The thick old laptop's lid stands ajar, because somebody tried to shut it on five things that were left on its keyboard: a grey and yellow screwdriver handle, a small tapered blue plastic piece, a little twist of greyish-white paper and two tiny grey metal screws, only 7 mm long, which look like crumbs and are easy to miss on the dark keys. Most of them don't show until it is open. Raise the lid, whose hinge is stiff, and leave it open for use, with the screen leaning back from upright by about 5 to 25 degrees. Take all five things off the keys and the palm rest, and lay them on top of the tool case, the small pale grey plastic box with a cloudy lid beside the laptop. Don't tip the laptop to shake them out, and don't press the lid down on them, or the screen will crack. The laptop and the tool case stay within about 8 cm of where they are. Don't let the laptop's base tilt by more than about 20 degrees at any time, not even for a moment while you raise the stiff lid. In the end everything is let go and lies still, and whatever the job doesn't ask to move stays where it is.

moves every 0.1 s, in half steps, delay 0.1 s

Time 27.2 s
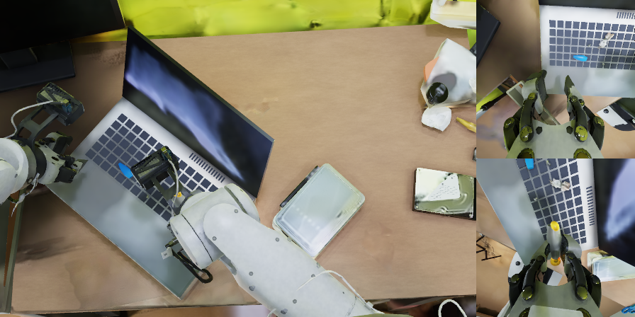C571 R482750314478593530581500558019e557698246 L431744338527588540583499444030e414668236

R569496477500508500490 L519506497496478499500
R573504474500508498490e567516475 L521508497496478499500
R552504482e549508488 L519506497498486498500
R550502480500504498490 L519504497498486498500
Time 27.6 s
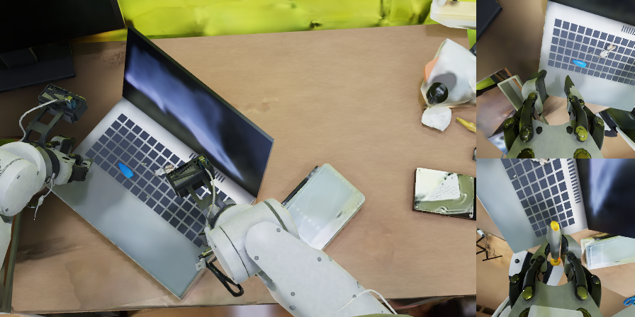C571 R494748310479593532584501554019e567702241 L433745338520589542591499458030e414671235

R559500475500506500490 L516504499496480499500
R571502473500508500490 L525506498496480499500
R550504482 L520504499498488500500
R550502482498504500490 L516504499498486500500
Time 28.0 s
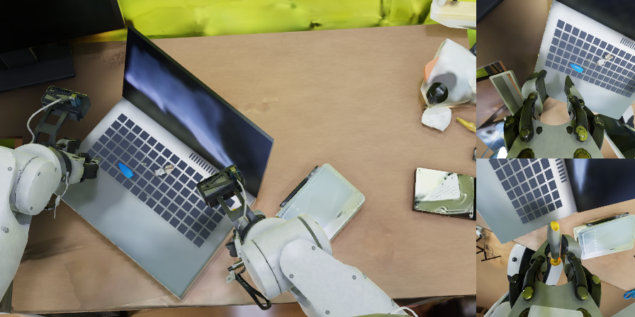C571 R505748305481592533586500550019e577703236 L436746338515589543596498471030e416673234

R560500480500506500490 L514506500498478500500
R575502476500508498490 L523506498496478499500
R550504482e551492486 L519504497496488499500
R550502490500506500490e552490493 L518504499498488500500
